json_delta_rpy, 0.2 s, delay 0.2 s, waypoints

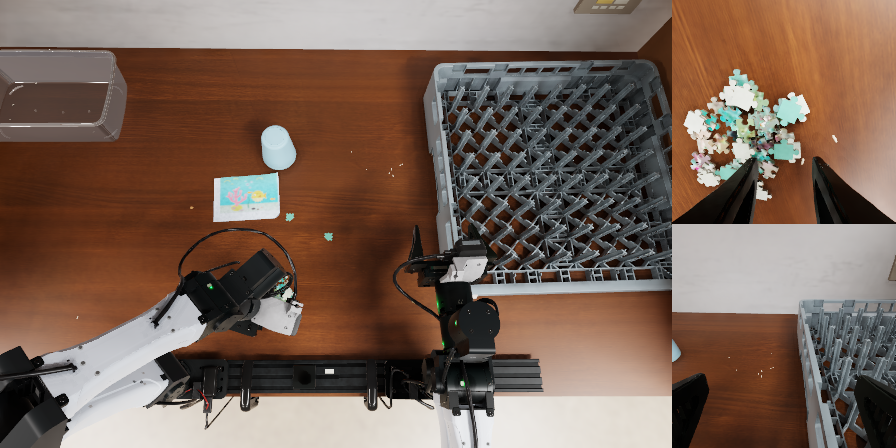R 246 -240 176, 99 5 -9, 5 -100 -2, 94. L 138 92 36, 11 -14 -98, -95 27 -15, 36. Camera 32 -45 885, 30 -1 -95, 0 -100 1

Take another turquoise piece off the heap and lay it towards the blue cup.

{"right": {"position": {"x": 0.0, "y": 0.1, "z": 0.1}}, "left": {"position": {"x": 3.1, "y": -1.0, "z": -4.9}, "rotation": {"roll": -0.1, "pitch": 0.0, "yaw": 0.2}, "grip": 0.39}}
